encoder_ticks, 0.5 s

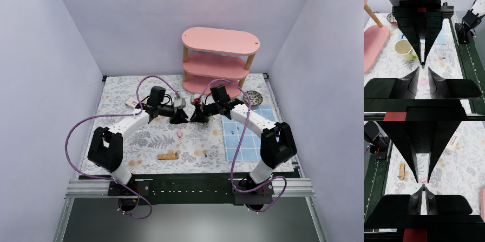R joints 27 96 70 -22 -54 -40, 302 -12 160, -1 89 -45, 100 0 -2, 6. L joints -25 93 66 -14 58 36, 300 14 171, -1 -94 -35, -100 0 1, 24. Camera -177 29 949, 51 1 -86, 0 -100 -1
2357,3137,2845,1793,1439,1592,6,1758,3109,2795,1891,2710,2454,24

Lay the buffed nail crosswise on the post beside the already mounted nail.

2357,3137,2845,1793,1439,1592,2,1753,3119,2778,1930,2698,2442,24
